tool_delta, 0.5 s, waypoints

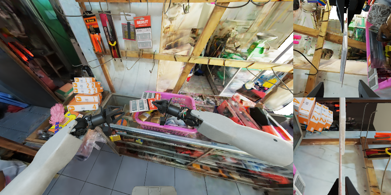R 36 410 359, -88 1 48, -1 -100 1, 6. L -140 410 304, 90 -3 43, 6 100 -7, 39. Base. Head 0 46. Camera 679, -1 71 70, 100 1 0

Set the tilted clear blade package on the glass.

R500500500500500500494 L498494544496510512501 B500500500
